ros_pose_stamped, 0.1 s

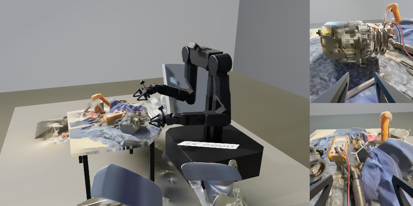R 444 -220 150, 93 3 -36, 2 -100 -4, 99. L 426 71 69, 85 -48 -21, -49 -87 5, 43. Camera 984 1689 827, -32 -88 -34, -94 34 0
right_pose: {position: {x: 0.4442, y: -0.2201, z: 0.1501}, orientation: {x: -0.826, y: 0.002, z: -0.563, w: 0.020}}
right_gripper: {position: 0.0994}
left_pose: {position: {x: 0.4262, y: 0.0712, z: 0.0686}, orientation: {x: 0.756, y: -0.181, z: 0.604, w: 0.175}}
left_gripper: {position: 0.0432}

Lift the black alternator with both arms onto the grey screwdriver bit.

right_gripper: {position: 0.0993}
left_pose: {position: {x: 0.4338, y: 0.0652, z: 0.0662}, orientation: {x: 0.756, y: -0.181, z: 0.604, w: 0.175}}
left_gripper: {position: 0.0439}
